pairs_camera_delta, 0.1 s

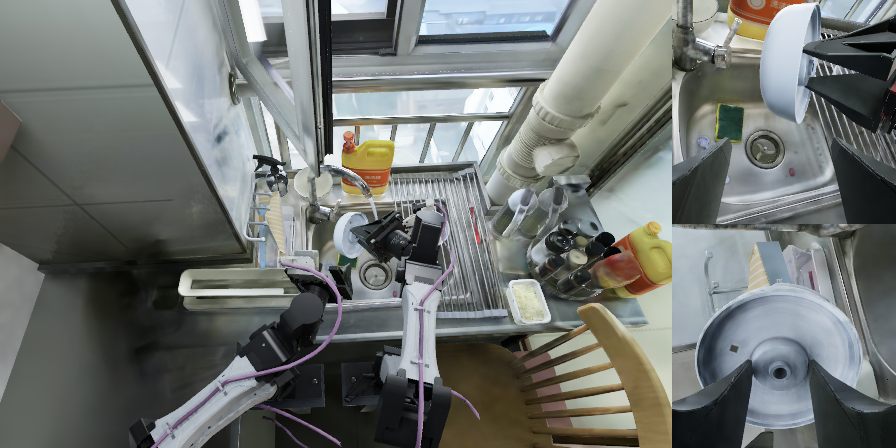R 58 25 882, -53 -42 74, 42 62 66, 40. L -7 96 827, 26 -75 61, 91 -2 -41, 69. Camera 982, 0 -50 -87

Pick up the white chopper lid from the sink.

R: position x=-2 y=-8 z=-19 rotation rx=+2.7 ry=-2.4 rz=+0.9 grip=-12 | L: position x=-1 y=-3 z=-5 rotation rx=+0.3 ry=+0.1 rz=-1.9 grip=+1
